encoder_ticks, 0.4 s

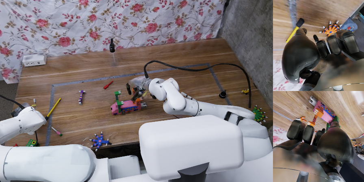R joints -18 -37 -64 -131 -52 -54 56, 491 45 172, -3 32 -95, -100 -9 0, 28, tips 1 -152 238, 2 -188 239, 9 -149 145, 31 -152 139, 49 -153 126. L joints -57 80 153 -104 -48 40 35, 519 555 66, 21 -12 -97, 46 89 -1, 30, tips -33 151 226, -32 191 223, -17 158 128, 3 162 122, 21 171 111. Camera -174 120 1060, 61 -9 -78, -15 -99 0
1843,1630,1322,557,1461,1431,2687,28,1,-152,238,2,-188,239,9,-149,145,31,-152,139,49,-153,126,1403,2963,3792,864,1500,2502,2446,30,-33,151,226,-32,191,223,-17,158,128,3,162,122,21,171,111

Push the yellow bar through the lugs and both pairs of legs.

1843,1630,1322,557,1461,1431,2687,31,1,-153,238,3,-188,239,9,-149,145,31,-152,139,49,-153,126,1418,2959,3784,864,1488,2504,2463,33,-33,152,226,-32,190,223,-17,158,128,3,162,122,21,171,111
